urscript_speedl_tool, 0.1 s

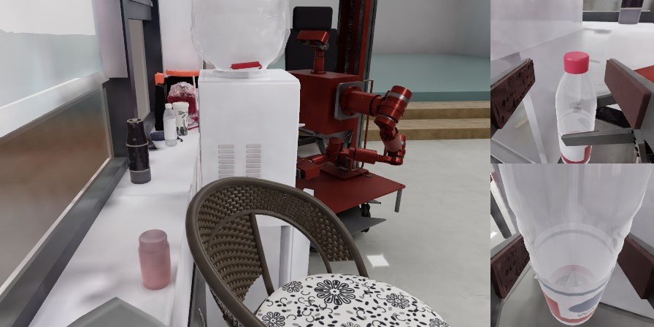R 67 689 1391, 36 35 -86, -92 0 -38, 60. L 119 572 1416, -86 12 -49, -50 1 87, 59. Camera 969, 0 34 94, 100 0 0

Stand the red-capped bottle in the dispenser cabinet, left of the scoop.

speedl(in_tool([0.001, 0.005, 0.000, 0.00, 0.00, 0.00]), a=5) # right
rq_move(139) # right
speedl(in_tool([0.000, 0.000, 0.000, 0.00, 0.00, 0.00]), a=5) # left
rq_move(97) # left
